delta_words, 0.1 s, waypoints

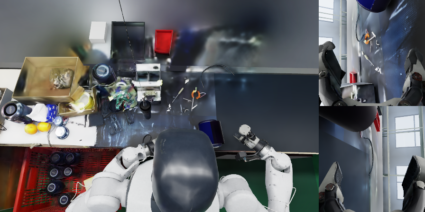R 415 1101 209, -73 14 67, 0 -98 21, 95. L 62 1109 172, 87 25 43, -7 92 -39, 95. Camera 1219, 0 95 30, 100 1 0

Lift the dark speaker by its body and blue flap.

R left 8 down 7 near 4 tipaway 4 ccw 3 tipright 5 close 1 L right 32 down 5 away 3 tipaway 6 cw 2 tipleft 3 close 1
